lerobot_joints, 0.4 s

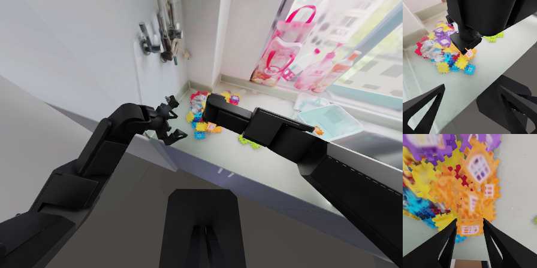R joints -49 8 72 -78 -58 -83 74, 572 -37 41, 10 0 -99, -34 -94 -3, 47. L joints 13 -30 -19 115 50 -29 -72, 470 108 163, 34 -63 -70, -89 -46 -1, 99. Torso joints 17. Base. Camera 218 23 531, 51 0 -86, 1 -100 1
{"right_j1.pos": -48.6, "right_j2.pos": 7.8, "right_j3.pos": 71.5, "right_j4.pos": -77.8, "right_j5.pos": -57.9, "right_j6.pos": -82.5, "right_j7.pos": 74.3, "right_grip.pos": 47, "left_j1.pos": 13.5, "left_j2.pos": -30.2, "left_j3.pos": -19.2, "left_j4.pos": 114.7, "left_j5.pos": 49.6, "left_j6.pos": -28.8, "left_j7.pos": -71.6, "left_grip.pos": 99, "t1.pos": 16.9, "forward.pos": 0.0, "left.pos": 0.0, "turn_left.pos": 0.0}

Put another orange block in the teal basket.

{"right_j1.pos": -49.1, "right_j2.pos": 8.2, "right_j3.pos": 72.3, "right_j4.pos": -78.5, "right_j5.pos": -58.1, "right_j6.pos": -83.4, "right_j7.pos": 75.5, "right_grip.pos": 43, "left_j1.pos": 13.5, "left_j2.pos": -30.2, "left_j3.pos": -19.2, "left_j4.pos": 114.7, "left_j5.pos": 49.6, "left_j6.pos": -28.8, "left_j7.pos": -71.6, "left_grip.pos": 99, "t1.pos": 16.9, "forward.pos": 0.0, "left.pos": 0.0, "turn_left.pos": 0.0}
